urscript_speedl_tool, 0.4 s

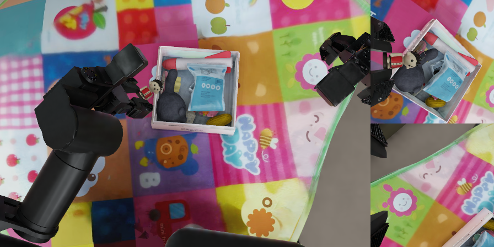R 331 939 303, 1 100 2, -65 -1 76, 82. L -101 1008 288, 41 88 23, 54 -3 -84, 28. Camera 1133, 0 98 22, 100 0 0

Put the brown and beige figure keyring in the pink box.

speedl(in_tool([0.000, 0.000, 0.000, 0.00, 0.00, 0.00]), a=5) # right
rq_move(0) # right
speedl(in_tool([0.127, 0.108, 0.028, 0.02, -0.37, 1.32]), a=5) # left
rq_move(255) # left
